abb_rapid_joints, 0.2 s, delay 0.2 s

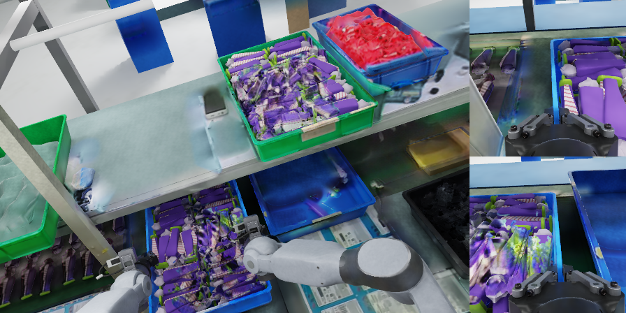R joints -159 -91 96 52 124 -2 37, 780 86 82, 81 9 -58, 11 -99 0, 9. L joints 144 48 -65 -63 -130 -4 -12, 770 439 82, 81 9 -59, 11 -99 -1, 9. Camera 1 7 1096, 75 6 -66, -12 -97 -22
T_ROB_R: MoveAbsJ [-158.9,-91.3,95.8,52.0,124.5,-2.3,37.5], vmax, fine, tool0;
T_ROB_R: g_MoveTo 8.6;
T_ROB_L: MoveAbsJ [143.7,47.8,-65.3,-62.9,-130.3,-4.1,-11.7], vmax, fine, tool0;
T_ROB_L: g_MoveTo 8.8;

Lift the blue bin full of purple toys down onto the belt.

T_ROB_R: MoveAbsJ [-160.0,-91.6,97.1,51.0,123.2,-2.8,37.8], vmax, fine, tool0;
T_ROB_R: g_MoveTo 0.0;
T_ROB_L: MoveAbsJ [144.4,48.0,-65.4,-62.5,-130.5,-4.0,-11.6], vmax, fine, tool0;
T_ROB_L: g_MoveTo 0.0;
